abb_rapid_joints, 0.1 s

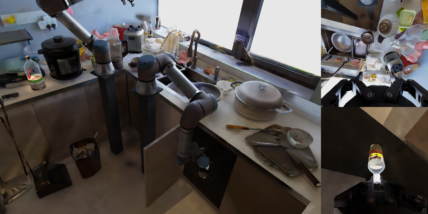R joints -14 18 74 -157 -52 -127, 193 -663 -484, 69 18 -70, -25 97 0, 24. L joints 71 -127 113 -103 -82 -15, 371 266 525, 49 -2 -87, 3 100 0, 88. Camera -960 -1035 897, 65 47 -60, 60 -80 2
T_ROB_R: MoveAbsJ [-14.0,18.2,73.9,-156.5,-52.0,-127.4], vmax, fine, tool0;
T_ROB_R: g_MoveTo 23.5;
T_ROB_L: MoveAbsJ [71.0,-127.4,112.6,-103.1,-81.7,-14.6], vmax, fine, tool0;
T_ROB_L: g_MoveTo 87.6;

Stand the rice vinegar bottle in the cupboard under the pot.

T_ROB_R: MoveAbsJ [-14.0,18.2,73.9,-156.5,-51.9,-127.4], vmax, fine, tool0;
T_ROB_R: g_MoveTo 62.2;
